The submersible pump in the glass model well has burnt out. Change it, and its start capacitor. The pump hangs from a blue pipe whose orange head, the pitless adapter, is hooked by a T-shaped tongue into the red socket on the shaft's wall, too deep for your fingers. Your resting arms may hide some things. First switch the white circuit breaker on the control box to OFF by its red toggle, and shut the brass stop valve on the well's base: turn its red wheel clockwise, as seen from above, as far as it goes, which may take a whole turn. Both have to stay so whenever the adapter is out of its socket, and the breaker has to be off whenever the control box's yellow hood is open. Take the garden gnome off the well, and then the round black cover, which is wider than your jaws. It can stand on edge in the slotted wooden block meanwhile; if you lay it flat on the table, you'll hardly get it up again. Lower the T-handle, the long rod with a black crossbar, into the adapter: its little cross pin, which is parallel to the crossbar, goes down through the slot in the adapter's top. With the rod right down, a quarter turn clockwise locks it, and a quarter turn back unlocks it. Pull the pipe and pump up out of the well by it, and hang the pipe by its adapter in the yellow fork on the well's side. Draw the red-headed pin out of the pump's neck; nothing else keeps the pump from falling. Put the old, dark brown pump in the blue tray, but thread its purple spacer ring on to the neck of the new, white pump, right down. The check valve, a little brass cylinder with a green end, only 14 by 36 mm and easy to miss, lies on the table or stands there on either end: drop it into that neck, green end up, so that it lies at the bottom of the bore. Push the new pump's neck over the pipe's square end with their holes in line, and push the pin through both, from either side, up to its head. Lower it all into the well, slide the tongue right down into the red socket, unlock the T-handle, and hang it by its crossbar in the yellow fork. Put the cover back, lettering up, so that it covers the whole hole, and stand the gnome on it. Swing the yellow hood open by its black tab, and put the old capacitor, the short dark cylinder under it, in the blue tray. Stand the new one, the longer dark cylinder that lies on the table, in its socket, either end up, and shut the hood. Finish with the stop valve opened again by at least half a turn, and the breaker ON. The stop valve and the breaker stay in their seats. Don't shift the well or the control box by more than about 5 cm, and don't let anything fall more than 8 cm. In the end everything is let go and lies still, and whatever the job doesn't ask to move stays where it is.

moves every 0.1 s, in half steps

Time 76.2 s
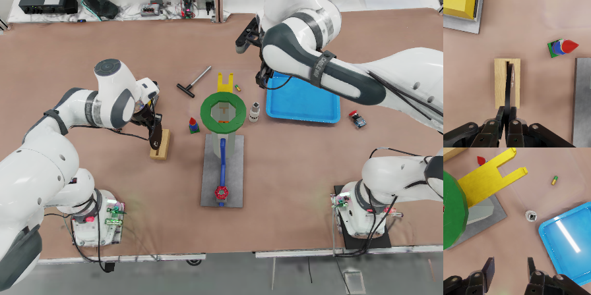C568 R533685382501600498550501587042e616614297 L430732364506600499600494494006e390624258

L486522503502504512494
L486522503500504512494
L488518504500504510494
L488512504498504506494
L490506504498504504494
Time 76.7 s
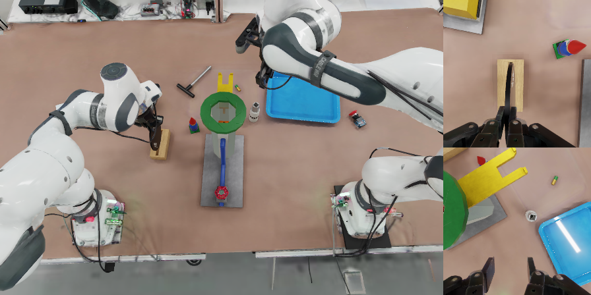C568 R533685382501600498550501587042e616614297 L430735364502600500600498495006e391624259

L490504504498504504494
L490504504498504504494
L490502504498504504494
L490502504498506504494
L490502502498506504494
L490502502498506504494
L490502502498506504494
L490502502498506504494
L490502502498506504494
L494502502
hold
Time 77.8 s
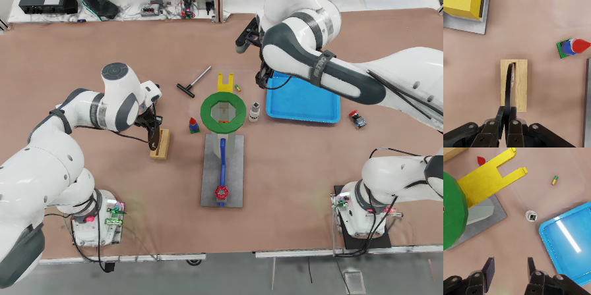C568 R533685382501600498550502587042e616614297 L428736364500600500600500493006e391623260

hold
hold
L502496500
L504496500
L504496500
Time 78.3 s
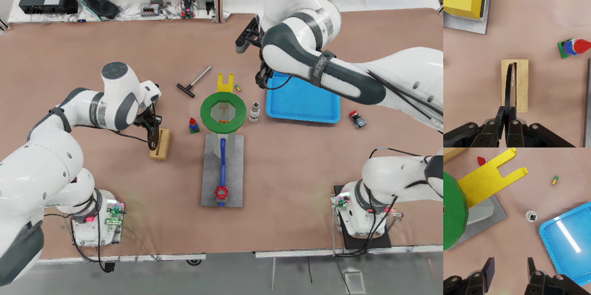C568 R533685382501600498550502587042e616614298 L428736364500600500600500493006e391623261

L506496498
L506496498
L506496498
R496496506e502498506 L506496498
R487488518498504506500e507496524 L506496498
R475480539495506514500e514494555 L506498498
R464478567491512522500e521492593 L504498498
R452486596485516527500e521496633
R443510626479522527500e510508668
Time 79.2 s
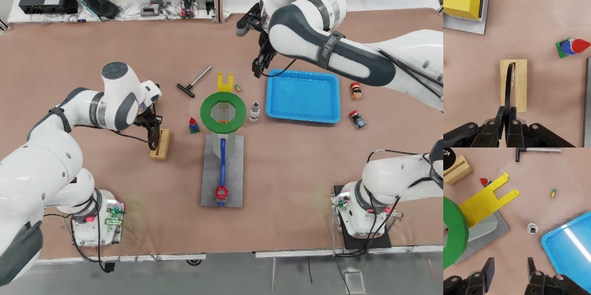C568 R528681391488599496556510583042e618614308 L428736364500600500600500493006e390622261

R438548652475526523500e491528698
R432596670473530515500e466552713
R430644676474534507500e442578712
R432684674478536497500e419604699
R438720660484534487500e398626674
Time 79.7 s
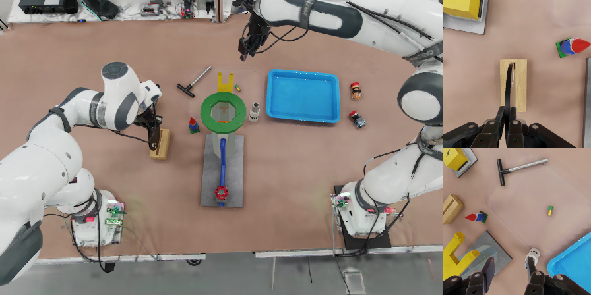C568 R518704421478596484571527565042e612623341 L428736364500600500600500493006e390622261

R447742640493532478500e385640644
R460744619499528472500e380648612
R472730599507522468500e385648580
R483702581511516468500e396638554
R492664568515510471500e413622533
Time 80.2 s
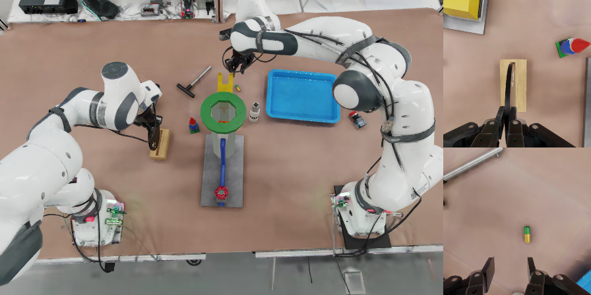C568 R513753437493599484585514551042e592648360 L428736364500600500600500492006e390622261

R496620556515506477500e435598520
R498568546515504483500e460566511
R503522536510502490500e482534505
R505490530508500496500
R509476526
